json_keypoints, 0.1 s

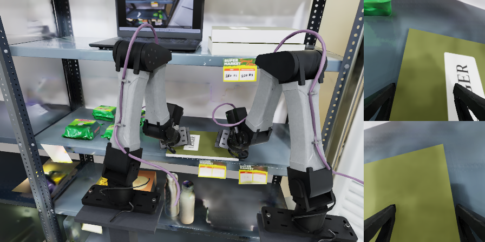R 378 -56 22, 79 17 -59, 2 -97 -25, 71. L 372 147 22, 81 -7 -58, 9 -97 24, 70. Camera -458 0 498, 90 14 -42, 16 -99 2
{"right": {"points": [283.3, -75.7, 92.7, 377.2, -11.6, 33.4, 379.3, -99.6, 11.1]}, "left": {"points": [275.0, 155.6, 92.0, 376.1, 104.1, 32.6, 368.1, 190.7, 11.3]}}

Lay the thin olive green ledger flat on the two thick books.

{"right": {"points": [259.9, -77.4, 94.1, 353.3, -13.0, 34.4, 354.1, -99.8, 10.1]}, "left": {"points": [254.3, 149.4, 89.9, 349.1, 88.3, 29.2, 347.3, 174.6, 5.4]}}
